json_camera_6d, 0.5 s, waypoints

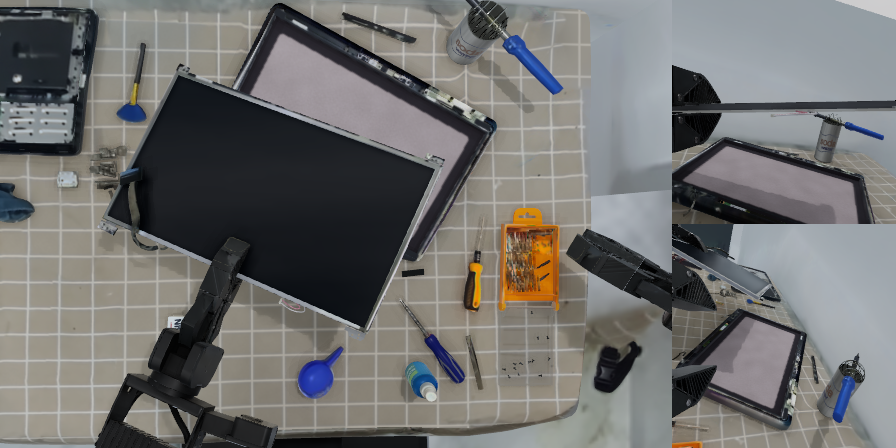R 288 22 670, -75 -50 43, 54 -10 83, 51. L -114 31 671, 39 -90 21, 8 26 96, 7. Camera 870, 6 -1 -100
{"right": {"position": [0.288, 0.022, 0.670], "rotation": [0.378, -0.859, -0.346, 0.543, -0.097, 0.834], "gripper": 0.051}, "left": {"position": [-0.114, 0.031, 0.671], "rotation": [0.917, 0.357, -0.178, 0.083, 0.265, 0.961], "gripper": 0.007}}

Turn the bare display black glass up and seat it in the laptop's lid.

{"right": {"position": [0.288, 0.022, 0.670], "rotation": [0.378, -0.859, -0.346, 0.543, -0.098, 0.834], "gripper": 0.050}, "left": {"position": [-0.041, -0.038, 0.765], "rotation": [0.888, 0.457, 0.052, -0.156, 0.193, 0.969], "gripper": 0.000}}
